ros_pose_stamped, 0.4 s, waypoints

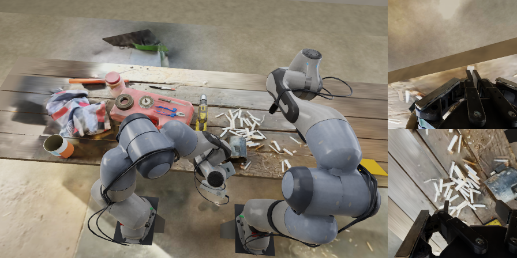R 501 -347 338, -1 1 -100, -83 56 1, 78. L 253 -112 20, 38 -14 -91, 32 95 -2, 8. Camera -96 30 1200, 46 2 -89, 8 -100 2
right_pose: {position: {x: 0.5015, y: -0.3465, z: 0.3385}, orientation: {x: 0.470, y: -0.883, z: -0.004, w: 0.002}}
right_gripper: {position: 0.0785}
left_pose: {position: {x: 0.2527, y: -0.1124, z: 0.0202}, orientation: {x: 0.157, y: 0.966, z: -0.041, w: 0.203}}
left_gripper: {position: 0.0080}

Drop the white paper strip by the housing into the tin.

right_pose: {position: {x: 0.5014, y: -0.3465, z: 0.3385}, orientation: {x: 0.470, y: -0.883, z: -0.005, w: 0.002}}
left_pose: {position: {x: 0.2588, y: -0.0430, z: 0.0743}, orientation: {x: 0.087, y: 0.992, z: -0.025, w: 0.093}}
left_gripper: {position: 0.0000}
